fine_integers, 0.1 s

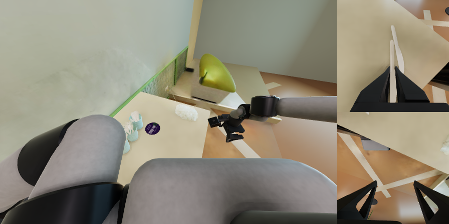R 344 -237 230, -2 1 -100, 100 1 -2, 90. L 138 109 13, 35 -62 -70, -87 -50 0, 12. Base. Camera 62 61 682, 69 -1 -72, 0 -100 1
34401,-23659,22983,-22010,-22189,129,8952,13798,10926,1276,22433,-12929,9351,1219,0,0,0

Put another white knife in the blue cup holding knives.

34406,-23667,22989,-22012,-22193,130,8951,13991,11064,1315,22460,-12940,9371,942,-1,0,-2
